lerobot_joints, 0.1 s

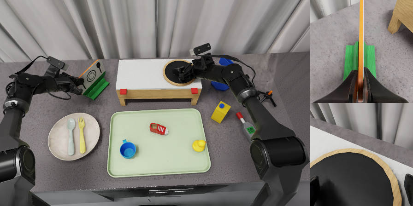R joints 7 109 -93 56 36 -58, 529 -128 147, 66 55 -51, 56 -82 -15, 98. L joints 17 105 -87 -46 51 70, 485 297 116, 62 -39 -68, -54 -84 -1, 5. Camera 4 -2 722, 53 0 -85, -2 -100 -1
{"right_j1.pos": 7.5, "right_j2.pos": 109.3, "right_j3.pos": -92.7, "right_j4.pos": 55.8, "right_j5.pos": 35.7, "right_j6.pos": -57.6, "right_grip.pos": 98, "left_j1.pos": 16.5, "left_j2.pos": 104.5, "left_j3.pos": -86.9, "left_j4.pos": -46.1, "left_j5.pos": 50.6, "left_j6.pos": 69.9, "left_grip.pos": 5}

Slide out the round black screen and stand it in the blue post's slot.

{"right_j1.pos": 10.2, "right_j2.pos": 107.7, "right_j3.pos": -88.9, "right_j4.pos": 55.6, "right_j5.pos": 33.6, "right_j6.pos": -57.4, "right_grip.pos": 98, "left_j1.pos": 16.8, "left_j2.pos": 105.8, "left_j3.pos": -85.7, "left_j4.pos": -47.2, "left_j5.pos": 50.1, "left_j6.pos": 71.5, "left_grip.pos": 0}
